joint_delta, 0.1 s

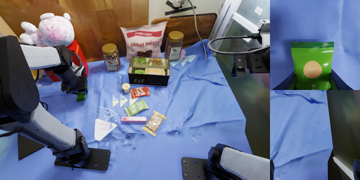R joints -19 68 78 -76 0 -17, 237 -310 238, 38 -13 -92, -6 -99 11, 97. L joints 19 90 53 -44 2 9, 275 319 38, 16 2 -99, 17 -98 1, 36. Camera -76 -2 542, 60 10 -79, 10 -99 -5

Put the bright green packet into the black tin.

R500500500500500500501 L410490594428489436464
